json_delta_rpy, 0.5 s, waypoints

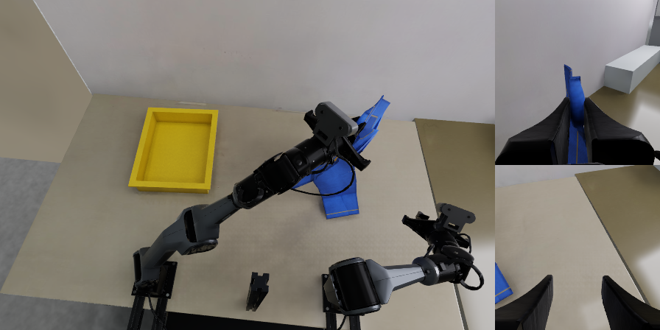R 194 -496 231, 72 -25 -65, -32 -95 0, 45. L 269 -198 533, 67 -74 -9, -74 -67 3, 12. Camera -139 12 1032, 50 3 -87, 9 -100 2

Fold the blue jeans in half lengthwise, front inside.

{"right": {"position": {"x": -0.7, "y": 0.5, "z": 0.0}}, "left": {"position": {"x": 3.9, "y": 1.6, "z": -62.8}, "rotation": {"roll": 10.0, "pitch": 9.0, "yaw": 2.3}, "grip": 0.00}}
